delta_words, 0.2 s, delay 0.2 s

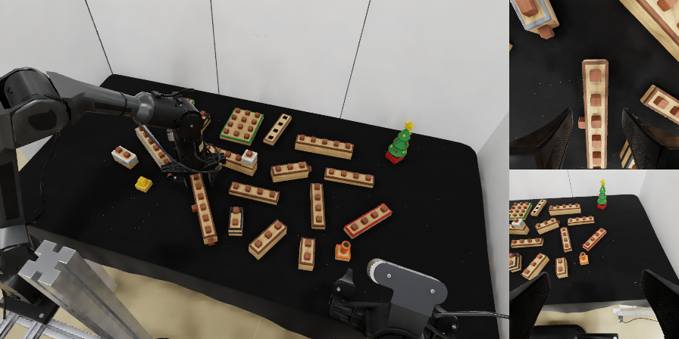R 185 486 179, 27 56 79, 94 1 -33, 101. L -137 670 510, 0 100 1, 96 -1 27, 55. Camera 736, 0 77 63, 100 0 0

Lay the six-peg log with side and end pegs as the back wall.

R right 0 L down 4 near 2 tipaway 0 close 1
